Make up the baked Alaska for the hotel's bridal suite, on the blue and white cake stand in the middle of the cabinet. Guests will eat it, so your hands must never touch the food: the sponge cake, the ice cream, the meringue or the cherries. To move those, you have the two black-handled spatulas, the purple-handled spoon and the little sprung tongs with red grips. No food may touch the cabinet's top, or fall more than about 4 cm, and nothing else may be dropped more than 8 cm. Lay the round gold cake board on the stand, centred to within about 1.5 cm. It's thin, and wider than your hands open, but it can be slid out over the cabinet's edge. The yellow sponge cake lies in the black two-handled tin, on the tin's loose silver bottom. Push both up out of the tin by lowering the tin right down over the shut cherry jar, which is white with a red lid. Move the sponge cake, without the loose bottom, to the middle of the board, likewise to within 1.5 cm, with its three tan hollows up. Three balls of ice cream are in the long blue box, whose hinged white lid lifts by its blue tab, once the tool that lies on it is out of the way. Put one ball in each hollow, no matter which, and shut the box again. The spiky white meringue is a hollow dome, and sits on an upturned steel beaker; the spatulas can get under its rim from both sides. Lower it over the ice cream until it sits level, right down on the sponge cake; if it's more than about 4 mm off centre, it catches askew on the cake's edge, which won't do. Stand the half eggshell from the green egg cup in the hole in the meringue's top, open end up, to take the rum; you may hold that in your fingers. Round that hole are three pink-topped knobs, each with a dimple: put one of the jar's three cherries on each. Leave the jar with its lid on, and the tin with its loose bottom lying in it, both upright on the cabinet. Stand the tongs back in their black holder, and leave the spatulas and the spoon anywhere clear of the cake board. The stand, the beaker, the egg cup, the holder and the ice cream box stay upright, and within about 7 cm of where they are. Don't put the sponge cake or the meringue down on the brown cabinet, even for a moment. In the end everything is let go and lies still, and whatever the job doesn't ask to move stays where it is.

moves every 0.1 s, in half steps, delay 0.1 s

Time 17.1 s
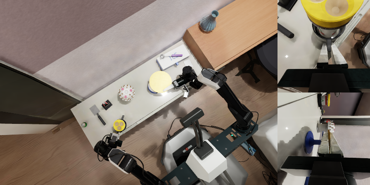C581 R540835305412501452498400501005 L464850237521570569595501470012

R468492482
R476500488
R482506490
R488508493
R491504495
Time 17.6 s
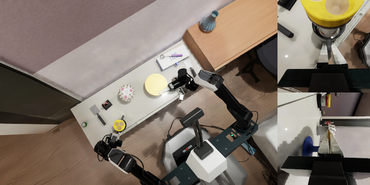C581 R533837301413500452498400502005 L464851237521570568595501470012

R494502501
R496504502
R497508503
R499508504
R502506501
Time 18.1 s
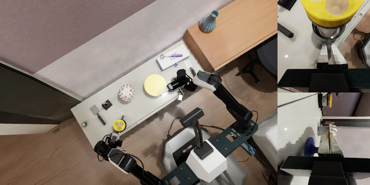C581 R532838301412500452500400501005 L464851237521570568595501470012

hold
hold
hold
R500502500501500498525 L500500500500502500521
R500502500500500500525 L500500500500502500521
R500500500500500500518 L499500502502500501516
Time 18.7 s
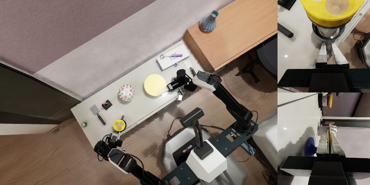C581 R532839301413500452500400501026 L464851237521570568595501470030

hold
hold
hold
hold
R518498491 L496480489
R537498481 L493458481
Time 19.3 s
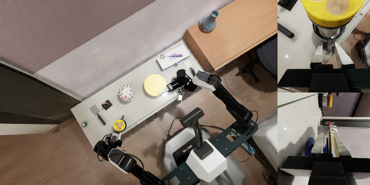C581 R533839300413500452500400501029 L465851236522570568595500469031

R545488480494506495500 L484436476497496503500
R542478483488512490500 L478424477495490506500
R535464490482516485500 L477420481489480504500
R530458491477518481500 L476418485482472503500
R528452492477520481500 L473434498483470504510
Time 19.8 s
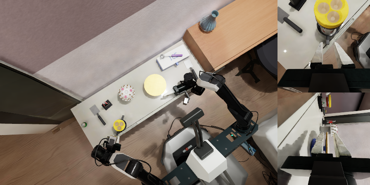C581 R543834297408505461489402514029 L461835231515576564598496482031

R529452490477520481500 L471452510485470506510
R529454490477520481500 L466476519488468505505
R530454491477520481500 L465488530492466506500
R530456491476520482506 L460496542496466507500
R529458493476520482506 L459496549499468504500
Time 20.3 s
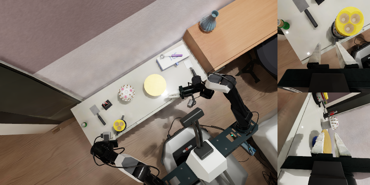C581 R549825296404514476478409535030 L454830234495583556599498511041

R529466496476520482500 L456498557502468504500
R530470499477522484500 L452502561503468505500
R518482497488514490500 L473502542503482505500
R515488497488510493500 L477512541505486504500
R519496502482516490500 L469526547506478502500
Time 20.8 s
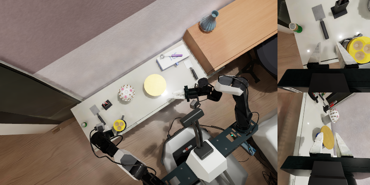C581 R555819296403524489474420554034 L444830246478581554593502536041

R520494504484516492500 L468530551506480502500
R520494504484516492500 L469536550507480501500
R522496508484518492500 L465536554509478502500
R521496507485516493500 L469536550507480504500
R524498509482520490500 L476532542506484502500
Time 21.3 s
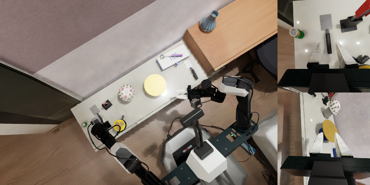C581 R560819298405531501478433570034 L435838258464578552583501556041

R527498514478526489500 L478524536506486502500
R528496516476528491500 L485512524503492503500
R530496517478528492500 L494504511
R530498520478528492507 L497498503
R529496521478528492507 L497494500
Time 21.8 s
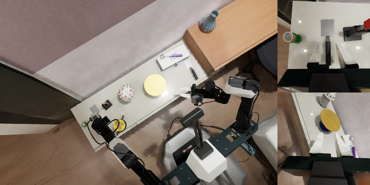C581 R566820302410540515491448585035 L432842263461577551579500561041

R531498525479530493500 L497494500
R531496531481532495500 L499496502
R531498531481532495500 L499496502
R530496533481534498500 L499496502
R528496536483534499500
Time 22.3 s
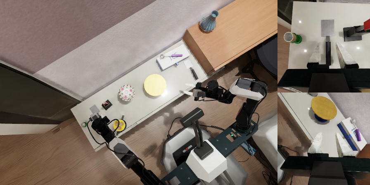C581 R574820309420551532516468593040 L432842263461576551579500561041

R529496537483534499500
R529496540484534500500
R528496541484534500500
R527508543486536501500
R526514547489538501500
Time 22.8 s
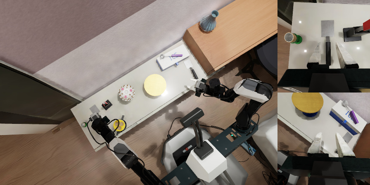C581 R581821317431557544541481589040 L432842263460576551579500561041

R526530547489536501500
R525542549489536504500
R526550550489538504500
R526552550490538502500
R526550550490536502500
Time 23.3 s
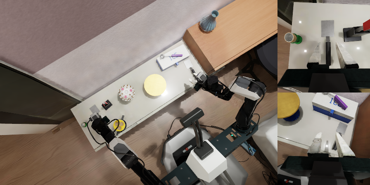C581 R588830330448561560571492570040 L432842263460576551579500561041

R521544546492532504500
R516530534496524502500
R514524527496520502500
R512522526496518502500
R511520525496516502500
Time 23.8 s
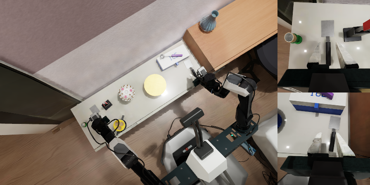C581 R592838338460563566584497554040 L432842263460576551579500561041

R509518520496514502500
R509516515497512500500
R505510509498506499500
R504510508498506499500
R505510512499508502500
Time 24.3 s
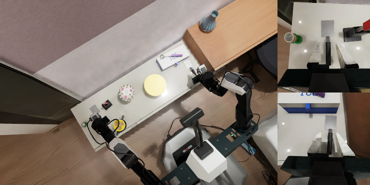C581 R593840341464564568588499547040 L432842263460576551579500561041

R507512511499510502500
R508512512497510500500
R504508508
R501504506
hold
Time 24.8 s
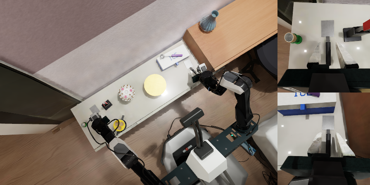C581 R594842343468565569591500542040 L432842263460576551579500561041

hold
hold
hold
R502512501 L501512498
R500522500502498501500 L503526497
R500532500500498500490 L503536497500500497490
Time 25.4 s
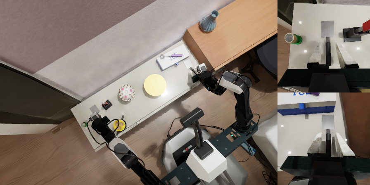C581 R594844344468564570591500542040 L432842263460575552579500561041

R501536498498498499490 L505546494498500496490
R500532500500498500494 L504540495497500497495
R500528500 L504536495
R501518498500500500468 L503522497498500499469
R501508498500500500468 L503514497498500499469
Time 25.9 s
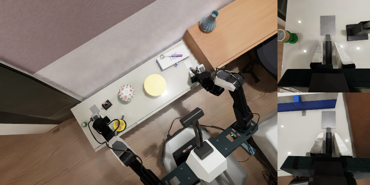C581 R594850344467564569591501542024 L432849263461576551579500561025

R500500500500500500483 L503506497500500500483
R501500498500498500485 L501504498500500500486
R500498500500498500485 L501504498498500499486
R500498500500500500485 L501504498498500499486
R498476499 L501480498
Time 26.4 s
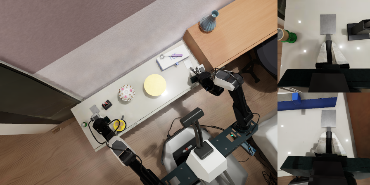C581 R594851344467564569591501542016 L432850263461576551579500561016

R494452498 L500454497
R483434483503492503490 L506430487502504501490
R470428467505486504490 L508412481505510504490
R464442449503482503490 L515418463502514504490
R463456441500480503490 L522434451500516503490
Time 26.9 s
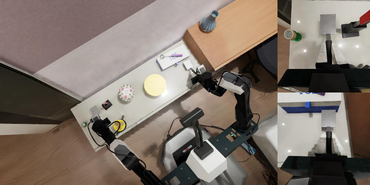C581 R591841339464564568588499547016 L435839260464577553582499557016

R462464440500480503490 L526446446500516503490
R462464440500482503490 L528466440500520503490
R460464438500480503490 L531480435500522503490
R460462438500480503490 L532492430500520503490
R459466440500480503490 L533494432502520501490
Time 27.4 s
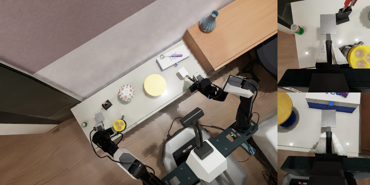C581 R582833323453565560579499562016 L444831245475577559592500539016

R454470439500478503490 L534494434502522501490
R454472439500478503490 L531494435499520502490
R452478439500478503490 L522494448499514502490
R449484440500476503490 L516494462500510503490
R449490440499476502490 L514496470500508503490
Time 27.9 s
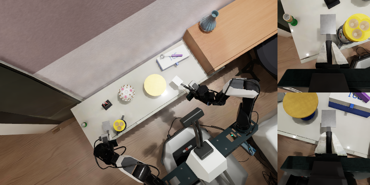C581 R572828309442564550565499576016 L452831232485577563597500523016

R446496440499478502490 L507496482
R445496441499478502490 L501494493
R446498440499476502490 L498494499
R445496441500476503490 L497494500
R443496443500476503490 L497494500
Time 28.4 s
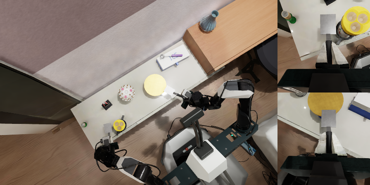C581 R560828295434565538550499587016 L453831230486577562597500522016

R442496442499476502490 L498494499
R439496445499476502490 L500496500
R437496445499476502490
R438496449500478500490
R437496451500476503490
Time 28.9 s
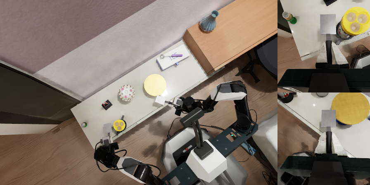C581 R546828282428565524532499595016 L453830229485577563598500522016

R434496451500476503490
R437498453499478502490
R435498454499476502490
R433502455499476502490
R434504458499478502490
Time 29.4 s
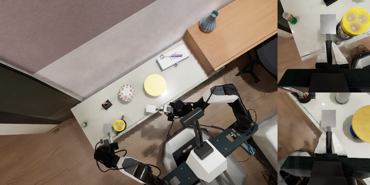C581 R531829271424565508511500599016 L453830230485576563598501522016

R434506461500478503490
R431508464500478503490
R433510465500478500490
R436510471500480500490
R444506477499484502490
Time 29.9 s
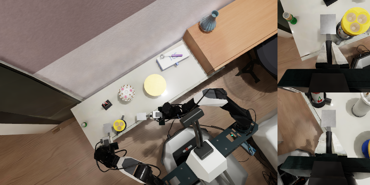C581 R517832263425566495493500600016 L453830230485576563598501522016

R456506481500488503490
R463504485500490503490
R471502489499492502490
R481500495
R483498496502496501490
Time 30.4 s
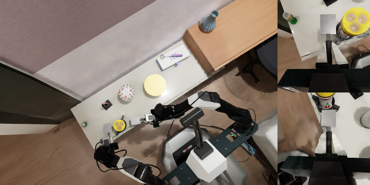C581 R508834259425565487484501599016 L453830230485576563598501522016

R484498494502494501490
R482498493
R484500492499496502490
R484500492499494502490
R485498493
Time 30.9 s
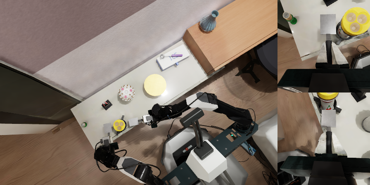C581 R505834257426565484480500598016 L453830230485576563598501522016

R488496498
R494496501
R497496500
R497496500
R497496500
R497496500
R498496499
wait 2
L507498504503500500490
L513496506506500499490
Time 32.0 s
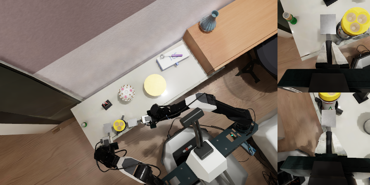C581 R503834256426565483478501598016 L453830230485576563598501522016

L523498506
L526500506
L526500506
L525500508
L528500507
